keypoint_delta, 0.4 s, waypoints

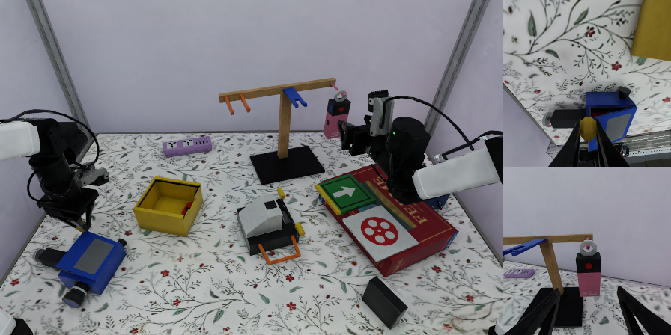R 250 439 682, -28 -1 96, 96 1 28, 73. L -388 560 461, 0 100 -2, 97 -1 -23, 20. Camera 647, -1 65 76, 100 1 0

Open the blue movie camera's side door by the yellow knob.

R500500500496501498505501501 L522466490496499502505499499
